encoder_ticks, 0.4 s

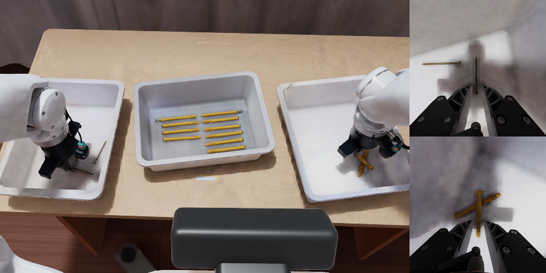R joints 19 -58 -75 -81 -70 -33 -8, 438 -332 19, 6 -9 -99, -56 82 -11, 18. L joints -18 -43 68 -84 -26 -2 -40, 395 361 16, 0 0 -100, -95 30 0, 15. Camera -10 32 835, 51 1 -86, 1 -100 0
2260,1388,1200,1125,1248,1673,1961,18,1842,1559,2817,1098,1749,2030,1588,15

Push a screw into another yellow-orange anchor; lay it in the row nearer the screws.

2258,1386,1201,1127,1248,1675,1960,0,1844,1558,2816,1100,1748,2030,1590,0
